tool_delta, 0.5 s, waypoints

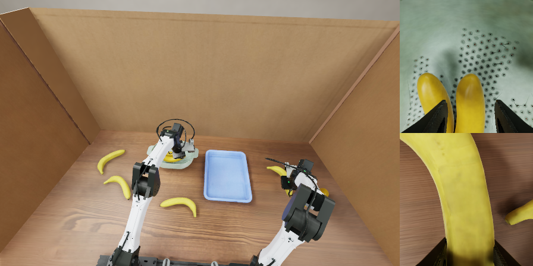R 501 841 416, 22 92 34, 97 -17 -16, 32. L -97 824 597, 19 95 23, 20 19 -96, 41. Camera 901, 1 72 69, 100 -2 0

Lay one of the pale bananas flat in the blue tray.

R541438474511509472468 L511516444501501500517
